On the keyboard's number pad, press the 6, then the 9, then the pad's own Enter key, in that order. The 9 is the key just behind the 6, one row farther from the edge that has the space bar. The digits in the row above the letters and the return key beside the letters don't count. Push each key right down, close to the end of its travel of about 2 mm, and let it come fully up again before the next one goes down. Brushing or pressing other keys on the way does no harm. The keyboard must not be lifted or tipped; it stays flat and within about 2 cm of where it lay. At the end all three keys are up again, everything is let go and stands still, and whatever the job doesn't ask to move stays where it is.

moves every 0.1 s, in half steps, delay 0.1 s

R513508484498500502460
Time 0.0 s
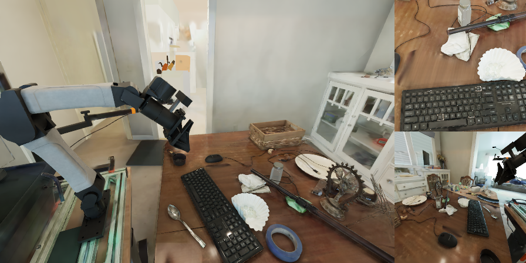C527 R492579376569568525534500406074

R527518465497500507460
R542530448495500509460
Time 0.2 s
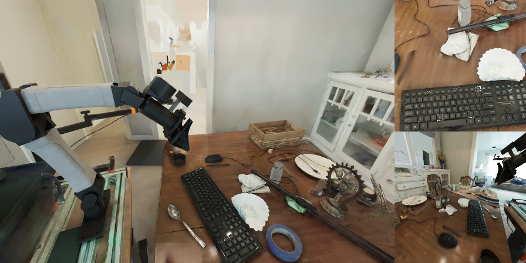C527 R492579375569568524533500406049

R551546441494498515462
R550556447495494517484
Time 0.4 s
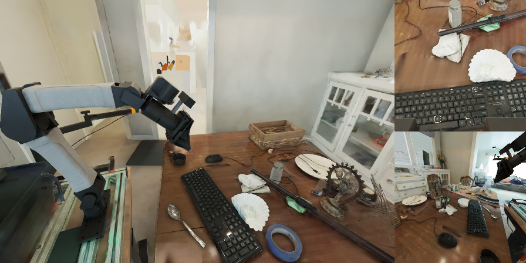C527 R496579370570569521530499405009

R548560449495490519500
R548558449497490517500
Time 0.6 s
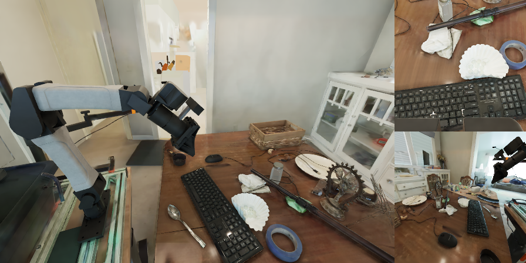C527 R500583364567572519529498404000

R549554451496490515500
R547560452497490517500
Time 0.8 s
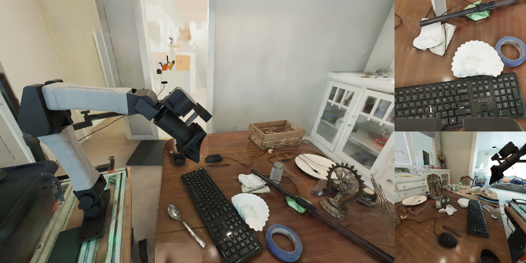C527 R504586359564574518529498404000

R547562452497490517500
R544564450497490517500
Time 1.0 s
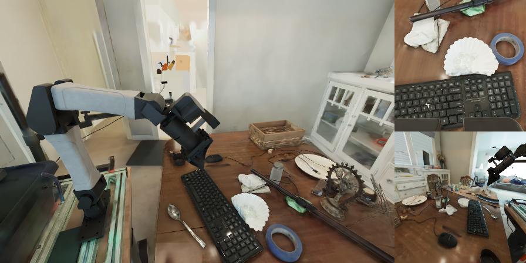C527 R507590355562576517530498404000

R542570448497492517500
R540574451497492517500
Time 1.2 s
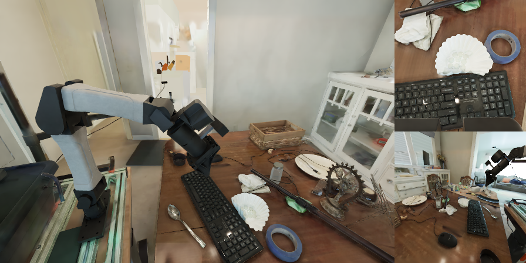C527 R511593350560579516530497405000

R541574453497492517500
R541578453497492517500
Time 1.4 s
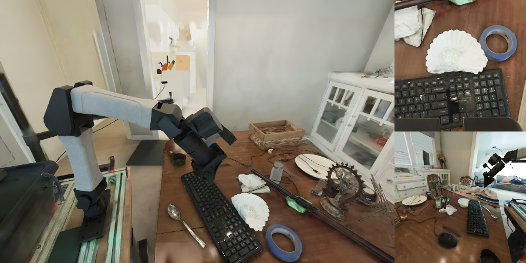C527 R514598346557581515530497405000

R539580453497494517500
R535580454499494516500
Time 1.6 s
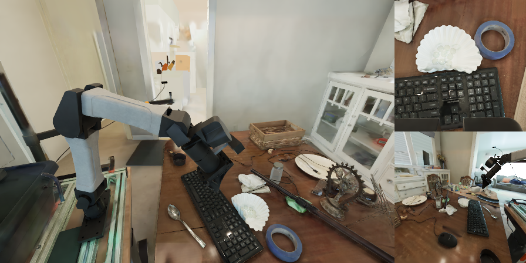C527 R518602342554583514531496405000

R533586454499494516500
R533590454499494516500
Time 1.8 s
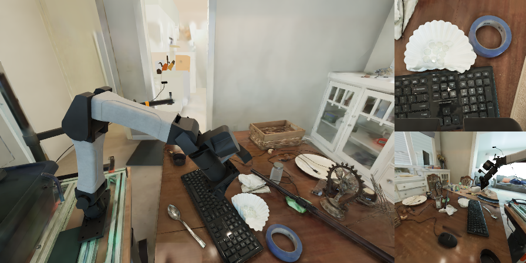C527 R521607338551585513531496405000

R531592456499494516500
R526590463499496516500
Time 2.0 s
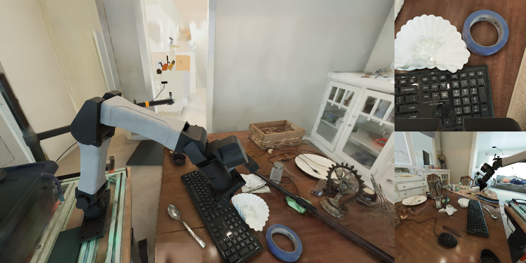C527 R524612334549586512531496405000

R519584470498496514500
R514576475498496514500
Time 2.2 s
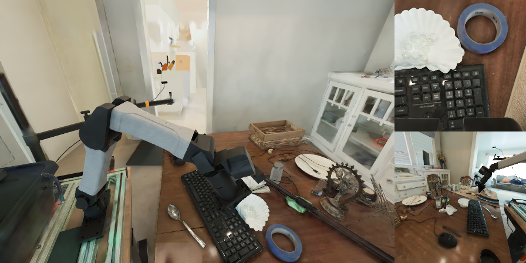C527 R526618331546588512532496405000

R510568476498498512500
R507556479498498511500
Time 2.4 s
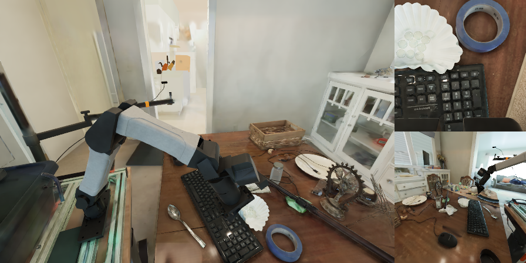C527 R528621330545589512533496406000

R501554480498500511500
R499552480498500511500
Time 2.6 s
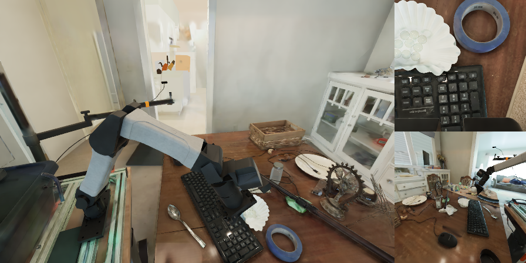C527 R529623329544589512533496406000

R499552480498500511500
R497554480498500512500
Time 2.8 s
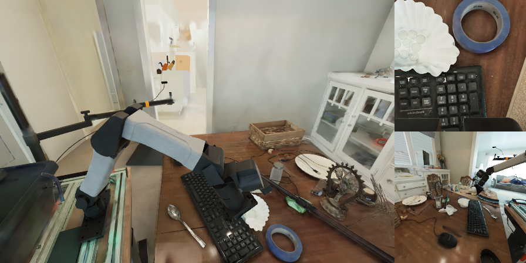C527 R529624329543589512533496406000

R496554478498500512500
R495552481498500512500
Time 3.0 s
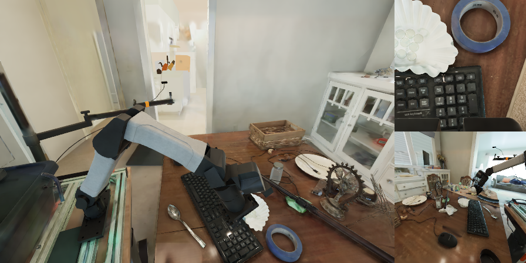C527 R530626328543589512534496406000

R491550481498502512500
R489546484498502512500
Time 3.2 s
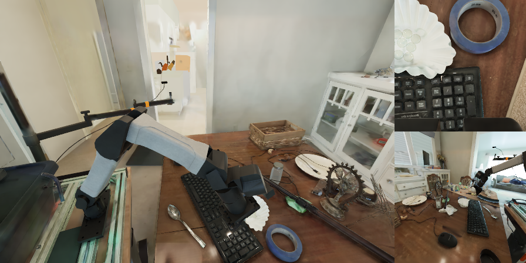C527 R531627328543590512534496406000

R489542486498502511500
R487540486498500511500
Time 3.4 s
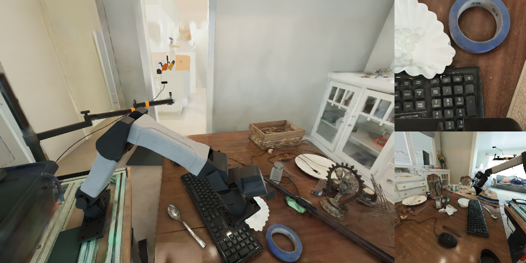C527 R531628328542590512534496406000

R488540488500500510500
R488538488500500510500
R488538488500502510500
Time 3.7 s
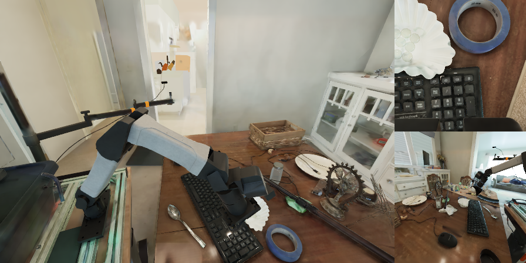C527 R531628327542590512534496406000

R486534490500502510500
R491522493499500506500
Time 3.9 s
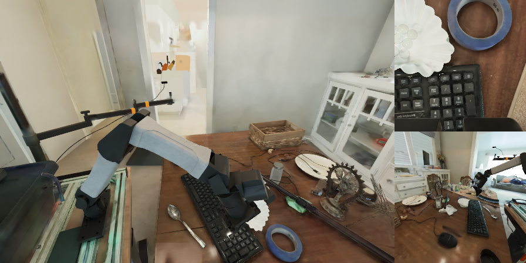C527 R530631327540591512534497406000

R493508497
R496502501
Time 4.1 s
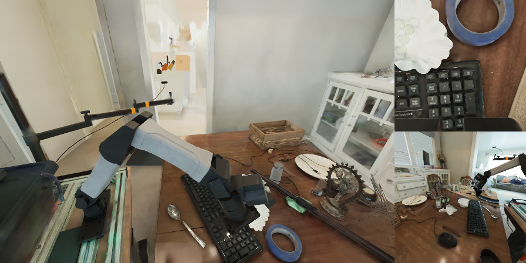C527 R530632326539591512534498406000

R496502501
R496502501
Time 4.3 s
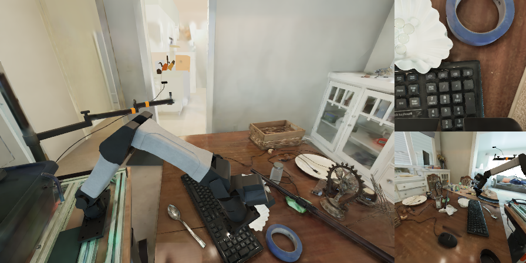C527 R530632326539591512534497406000

R496502501
R496502501
R496502501
R496502501
R496502501
R496502501
R496502501
R496502503
R496502501
R496502501
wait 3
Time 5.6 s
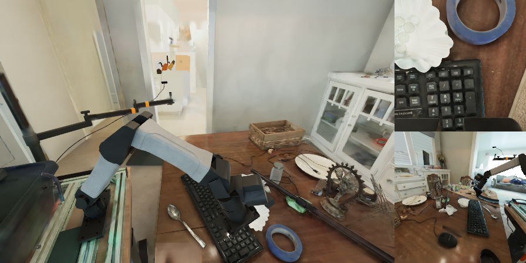C527 R530633326539592512534498406000

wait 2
R526502500500500490500
R553508501503498479500
R565524501502498475500
R567542503504496477500
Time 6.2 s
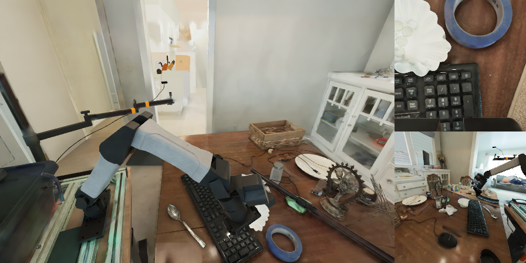C527 R532633325542590511534496406000

R544560507506496489500
R522568510508496499500
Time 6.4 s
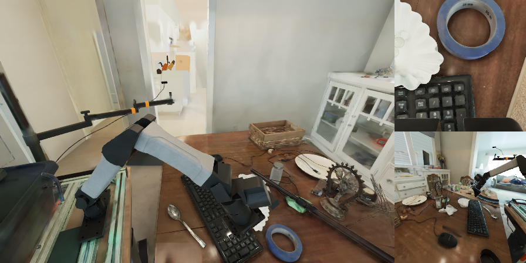C527 R536636325546588510534493406000

R512548512508496501500
R506540513508496501500
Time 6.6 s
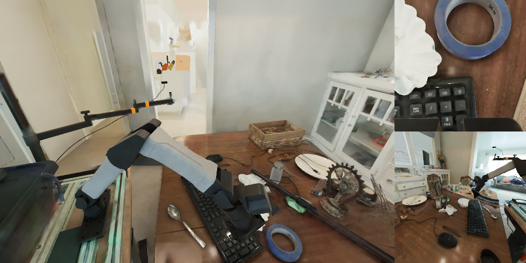C527 R536641325544589511534494406000

R507536515508496501500
R504538513508498501500
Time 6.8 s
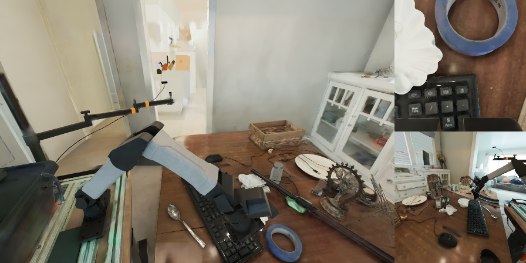C527 R536643325543590511534495406000

R500540514509498503500
R500538514509498503500
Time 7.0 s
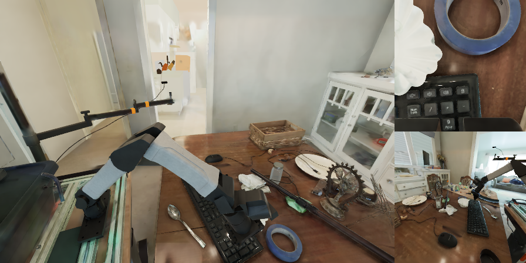C527 R536645325542590511534496406000

R502532514509498503500
R504530513508498501500
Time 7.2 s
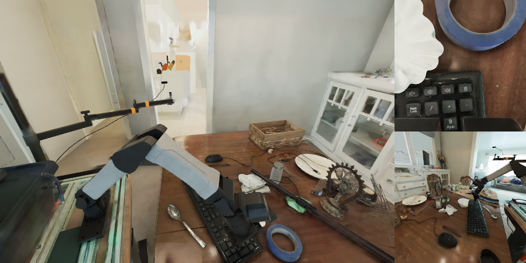C527 R535648325541591511534497406000

R502528514508498501500
R500532514509498503500
